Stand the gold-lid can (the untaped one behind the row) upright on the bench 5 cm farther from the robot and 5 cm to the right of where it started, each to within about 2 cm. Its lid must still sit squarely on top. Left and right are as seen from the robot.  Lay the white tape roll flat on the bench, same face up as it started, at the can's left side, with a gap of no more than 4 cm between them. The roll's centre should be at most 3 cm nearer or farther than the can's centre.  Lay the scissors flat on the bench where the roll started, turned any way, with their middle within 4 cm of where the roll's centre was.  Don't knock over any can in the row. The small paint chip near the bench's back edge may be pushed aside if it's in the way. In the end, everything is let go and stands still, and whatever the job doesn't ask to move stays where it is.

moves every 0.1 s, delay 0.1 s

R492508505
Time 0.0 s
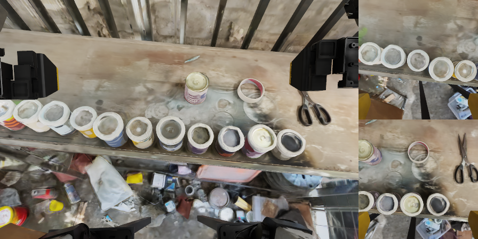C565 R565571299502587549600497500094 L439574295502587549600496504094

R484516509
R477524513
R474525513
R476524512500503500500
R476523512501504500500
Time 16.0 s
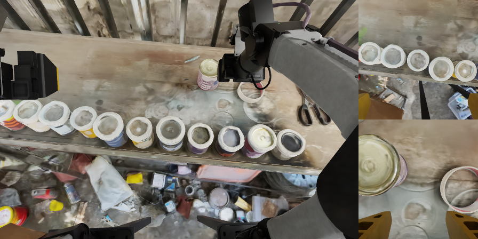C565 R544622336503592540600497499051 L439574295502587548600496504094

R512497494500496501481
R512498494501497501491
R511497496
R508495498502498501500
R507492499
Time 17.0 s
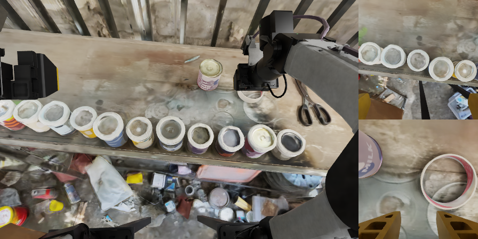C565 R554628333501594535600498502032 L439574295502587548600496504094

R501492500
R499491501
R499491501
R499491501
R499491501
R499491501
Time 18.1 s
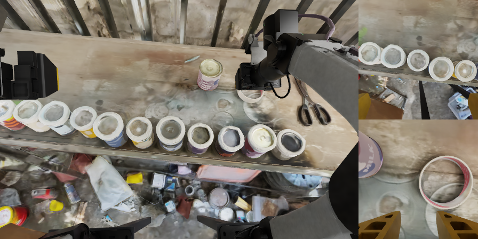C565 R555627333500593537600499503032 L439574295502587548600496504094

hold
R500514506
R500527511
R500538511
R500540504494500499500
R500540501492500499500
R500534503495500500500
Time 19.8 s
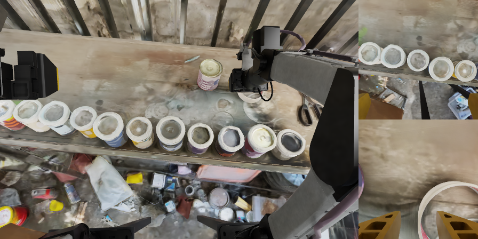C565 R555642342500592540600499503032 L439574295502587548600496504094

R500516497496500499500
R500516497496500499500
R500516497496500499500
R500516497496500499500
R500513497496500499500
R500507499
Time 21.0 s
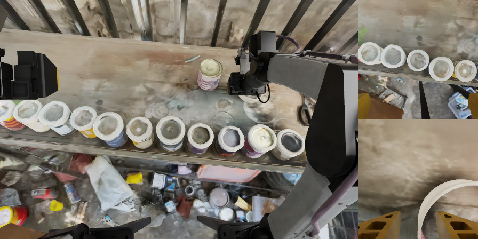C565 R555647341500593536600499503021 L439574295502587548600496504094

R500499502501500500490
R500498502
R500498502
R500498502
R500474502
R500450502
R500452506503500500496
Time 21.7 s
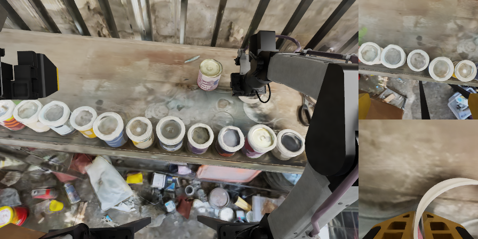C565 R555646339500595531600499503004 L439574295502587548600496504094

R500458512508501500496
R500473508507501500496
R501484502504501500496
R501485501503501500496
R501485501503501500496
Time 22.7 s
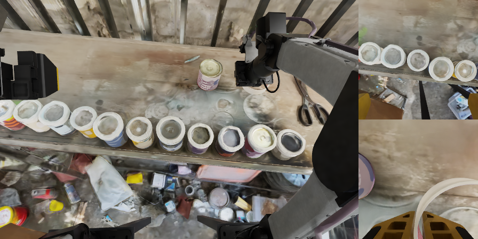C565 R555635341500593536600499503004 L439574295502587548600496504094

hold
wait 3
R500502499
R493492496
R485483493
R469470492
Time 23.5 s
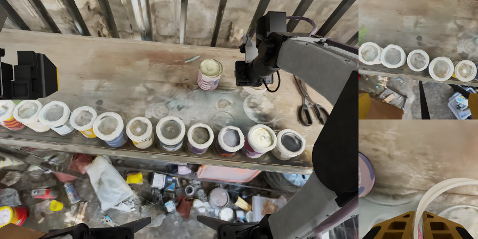C565 R554634340501594534600498503004 L439574295502587548600496504094

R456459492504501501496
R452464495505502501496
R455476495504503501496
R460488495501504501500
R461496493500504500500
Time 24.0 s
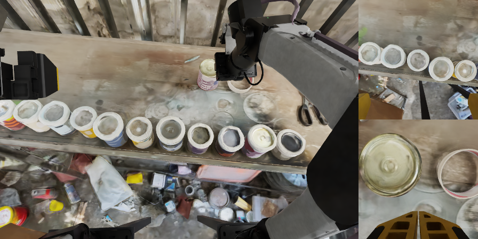C565 R536622337500593536600498506000 L439574295502587548600496504094

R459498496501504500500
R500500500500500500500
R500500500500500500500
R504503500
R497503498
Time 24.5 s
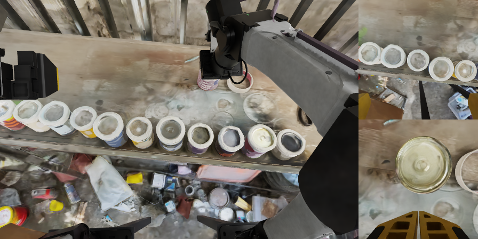C565 R528620336500592538600498505000 L439574295502587548600496504094

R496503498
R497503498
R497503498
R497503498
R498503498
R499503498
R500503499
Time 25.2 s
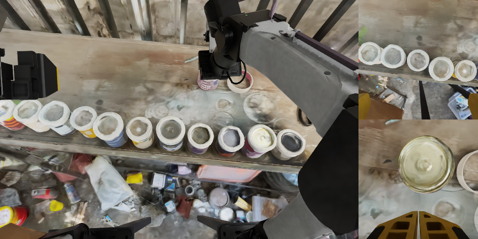C565 R528620336500592538600498506000 L439574295502587548600496504094

R500503499
R509505499499493500532
R517508499500486500532
R524511499500479501519
R530510498500476501500
R528505498501473501500
R524504498502471502500
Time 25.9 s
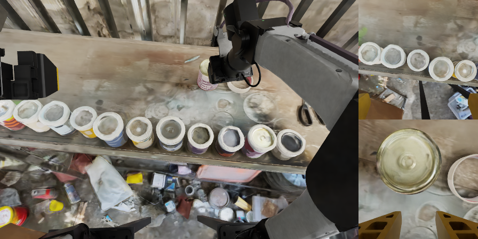C565 R536624337494593536597498522031 L439574295502587548600496504094

R522504498502470502500
R522505498502470503500
R513505497502477502500
R511508497501479502500
R511510497500480503500
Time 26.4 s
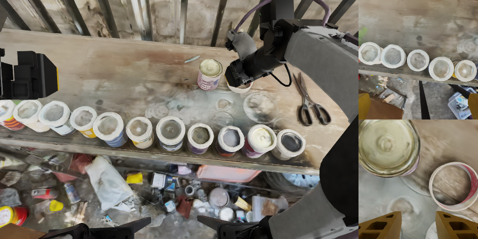C565 R546624337482592535587497550031 L439574295502587548600496504094

R514512498499482503500
R510511500499487503500
R507507502500488503500
R506503503501489503500
R509503504501490503500
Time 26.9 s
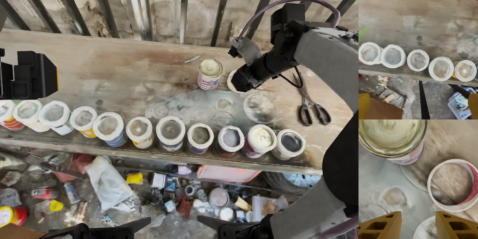C565 R550627335476592531577499564031 L439574295502587548600496504094

R509505504500490503500
R509506504500490503500
R509505504501490503500
R507504504501493503500
R504503503500495503500
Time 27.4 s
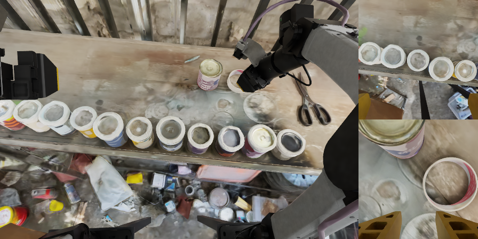C565 R553627336472592528569499572031 L439574295502587548600496504094

R501503503500497503500
R501503503500498503500
R501503503
R501503503
R501503502
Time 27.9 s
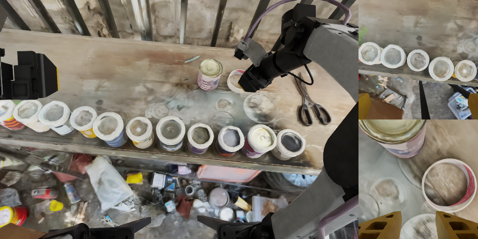C565 R554628336470591528567499574031 L439574295502587548600496504094

R501501501
hold
hold
hold
hold
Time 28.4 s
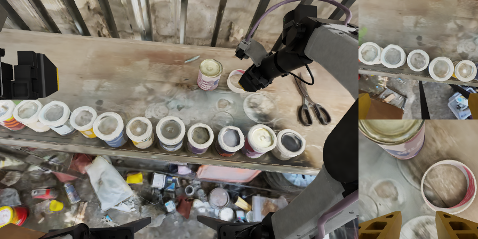C565 R554628337468591528567500575031 L439574295502587548600496504094

hold
R497515504
R494527508
R491535508
R491530499497501500500
R489528495495501500500
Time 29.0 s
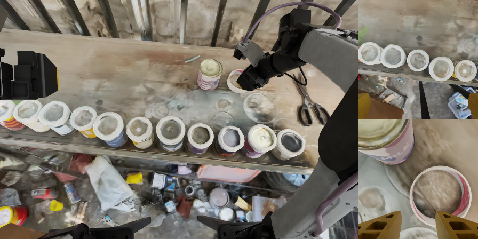C565 R554634341469590531567498574031 L439574295502587548600496504094

R488526496496501500500
R488526497496501500500
R489525495496501499500
R490522494496501499500
R491520493496501499500
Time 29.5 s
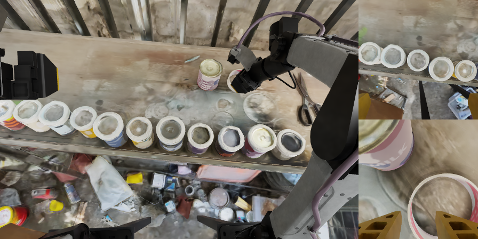C565 R552640343468590530567499575031 L439574295502587548600496504094

R492520493496501499500
R493520493496501499500
R492520493496501499500
R493518492497501499500
R493515491497501499500
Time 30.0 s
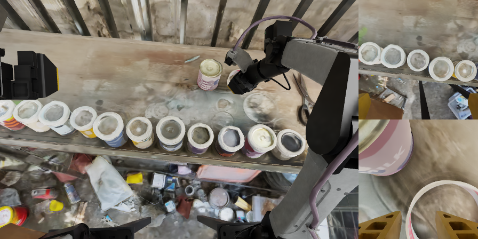C565 R550644344468590530567499575031 L439574295502587548600496504094

R494513490496501499500
R495511491496501499500
R495511491496501498500
R495511491497501498500
R496509493497501499500
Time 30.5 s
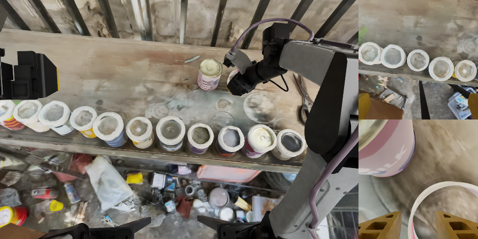C565 R550645344468590529567500574031 L439574295502587548600496504094

R499506495
R501502499
hold
hold
hold
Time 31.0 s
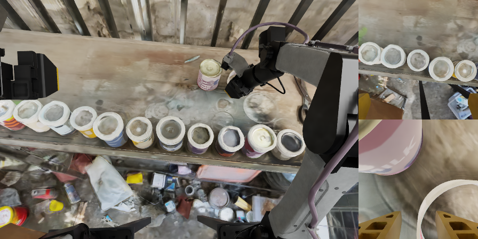C565 R549647342469591527568501574031 L439574295502587548600496504094

hold
R500500500500500500468
R500500500500500500468
R500500500500500500490
R500500500500499500495
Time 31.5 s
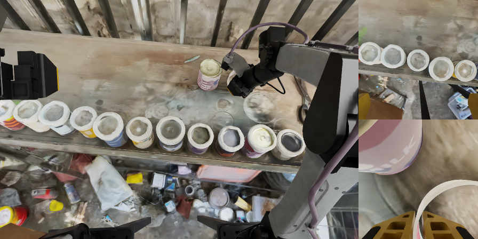C565 R549647342469591527568501574005 L439574295502587548600496504094

R500500500500499500495
R500499500500500500495
R500475500
R500451500
R500452506503500500495
R501456516510500499495
R501464516510500499495
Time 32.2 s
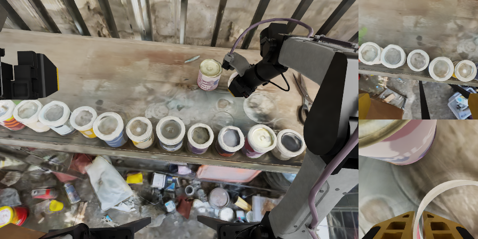C565 R549643339468593520567507573005 L439574295502587548600496504094

R500472512508500499495
R500473512508500499495
R500473512508500499495
R500476510507500500495
R500483507505500500495
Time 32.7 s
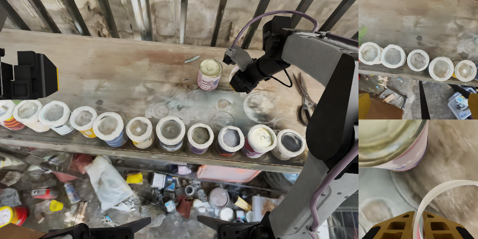C565 R549638341469592525567502574005 L439574295502587548600496504094

R500493502
hold
R500502499
R500502499
R500502499
R500502499
R500502499
R500502499
R500502499
R500502499
R500502499
R500502499
R500502499
R500502499
R500502499
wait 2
R499492490499501500495
R498483480499502500495
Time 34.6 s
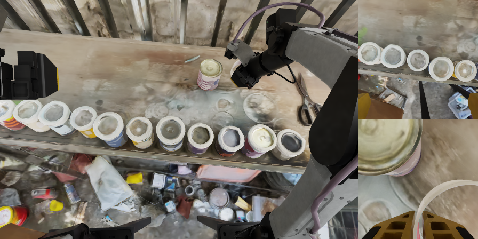C565 R549635342469591528567500574005 L439574295502587548600496504094

R488469468500509500495
R479458461502516500495
R468466470501519499495
R463481481500520499495
R464497489498521499495
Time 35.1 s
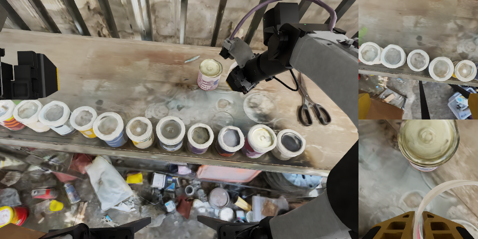C565 R540621331472590533575499566005 L439574295502587548600496504094

R479506491496517499495
R480504495498518498495
R475500498500518498495
R466500498501519498495
R476500498501516498495
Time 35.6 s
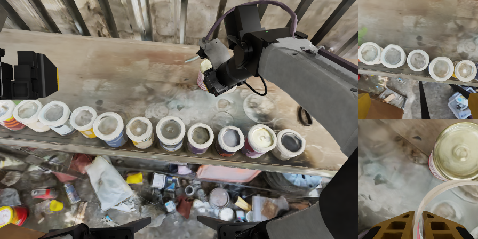C565 R525622328478591534585501552005 L439574295502587548600496504094

R478500501501518498495
R475500503501519497495
R467499505502520497495
R474500507502516498495
R477505510501517498495
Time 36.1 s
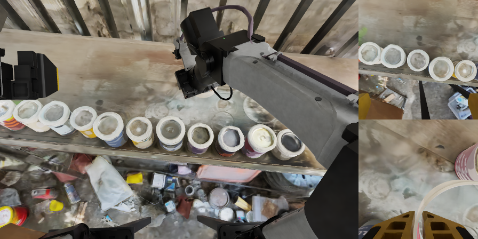C565 R509621326483592537592501539005 L439574295502587548600496504094

R474508513501519497495
R467510515502520497495
R476508511502516497495
R486514519502517497495
R491520529503518497495
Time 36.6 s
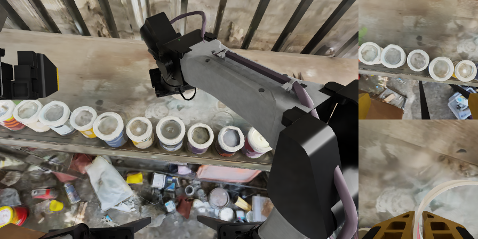C565 R496624327491592537597501523005 L439574295502587548600496504094

R490528536503519497495
R495523526502515497495
R499522527503510497495
R502519531504506498495
R503522534504504498495
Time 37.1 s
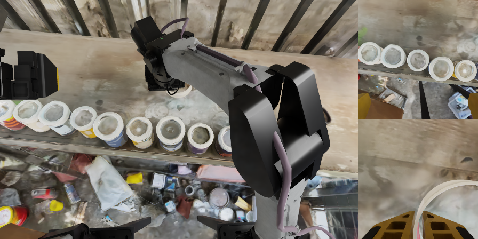C565 R493633336498593538600500507005 L439574295502587548600496504094

R507525530502503497495
R509518523502502497495
R507515519503501497495
R504513517503500498495
R504515515503500497495
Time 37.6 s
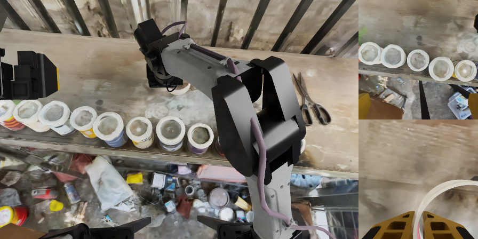C565 R493640343498592538600500504005 L439574295502587548600496504094

R506517514502500497495
R507516513502501497495
R507515512501501497495
R507515512501501497495
R507515512502500497495
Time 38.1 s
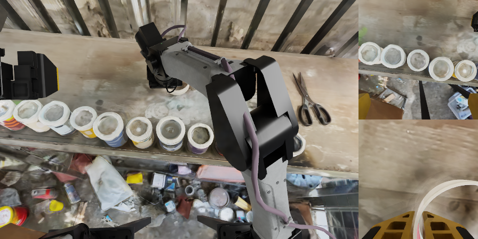C565 R492644345499592539600500504005 L439574295502587548600496504094

R506512512502500498495
R507509510502500497495
R507509508501500497495
R506509508501500497495
R506509508501500497495
R506509508
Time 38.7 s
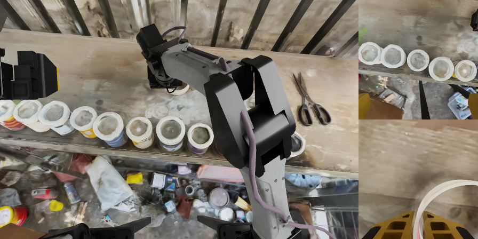C565 R493646346498592539600500504005 L439574295502587548600496504094

R505506507
R504502506
R504502503
R503502502
R503502501
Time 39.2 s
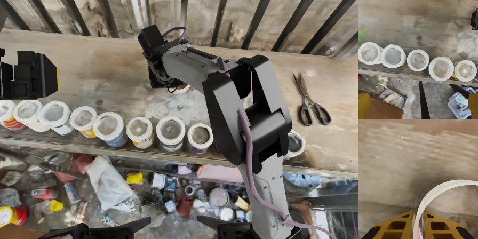C565 R493647348500592540600498505005 L439574295502587548600496504094

R502502500
R502502500
R502502500
R502502499
R501502499
R501502499
R501502499
R501502499
hold
R501502499
R501502499
R501502499
hold
R501502499
hold
R501501499499501500535
R501501499499500500535
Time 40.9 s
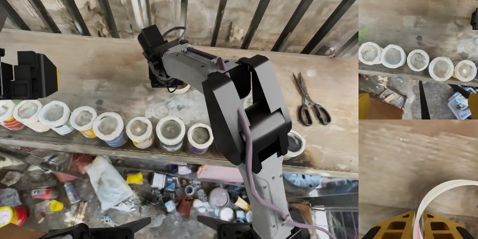C565 R494647348500591541600497504011 L439574295502587548600496504094

R500500499500500500522
R495498497
R495498497
R495499497
R496485498
R497472498
R497451490
R495432485503500503500
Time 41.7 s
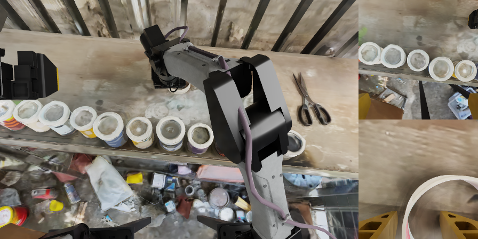C565 R497648346504593536600494503039 L439574295502587548600496504094

R498416479506500505500
R494424490510500507500
R501427484509500507500
R518452481504500503500
R531466481
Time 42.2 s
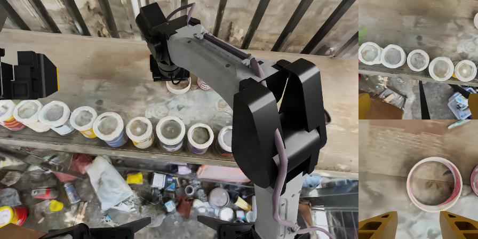C565 R498628341502592539600496504039 L439574295502587548600496504094

R536470486502499502500
R529474493502499503500
R530477496502498503500
R531481496501497503500
R539482496500497503500
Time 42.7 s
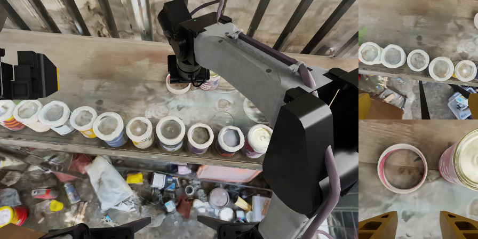C565 R511623335505593536600495502039 L439574295502587548600496504094

R528481498501497504500
R527480498502496504500
R529482496501495504500
R537483496501495503500
R528482498502496503500
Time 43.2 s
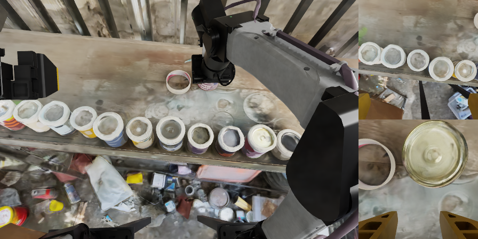C565 R527623334504595532600495501039 L439574295502587548600496504094

R526482497502495503500
R528483496501495503500
R537484495500495503500
R528483495501496503500
R526483495501495503500
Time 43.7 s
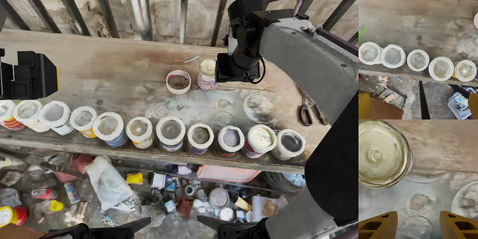C565 R542623334504595530600495500039 L439574295502587548600496504094

R528483495501494503500
R535483495501495503500
R526482498503496502500
R525481499503495502500
R528481499503494502500
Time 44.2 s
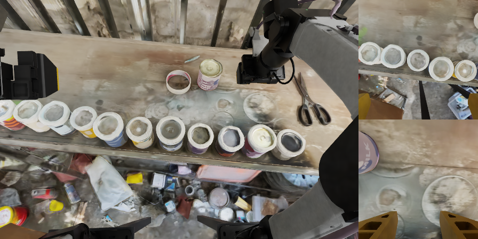C565 R556623333504597525600496501039 L439574295502587548600496504094

R536481501503495503500
R527480504504496502500
R525480506504495502500
R528484506503495502500
R536487506502495502500
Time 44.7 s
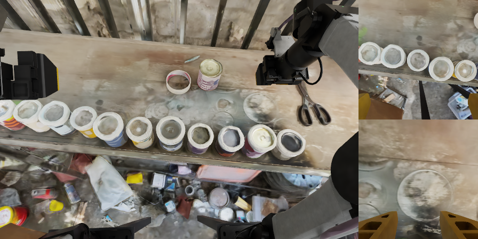C565 R570621331503597523600497502039 L439574295502587548600496504094

R527489505502496502500
R526489506502495502500
R529488506502495502500
R537488507502495502500
R528489505502496502500
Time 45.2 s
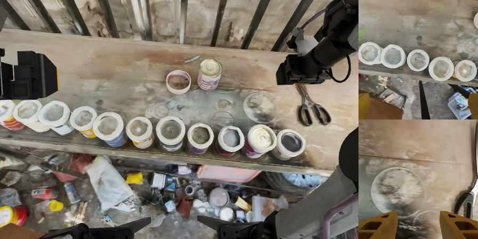C565 R585621330502598520600497502039 L439574295502587548600496504094

R527493506502495501500
R528496506502495502500
R534499506502495502500
R528498504502496501500
R521499505503496501500
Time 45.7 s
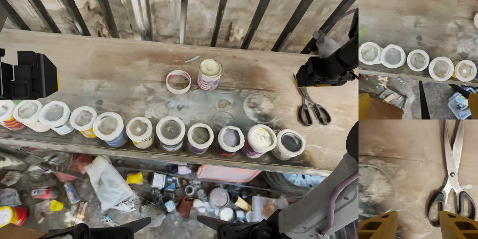C565 R599624330501599516600498503039 L439574295502587548600496504094

R515498506503496501500
R515499506503496501500
R514499505503497501500
R512497505503497501500
R510494507504498501500
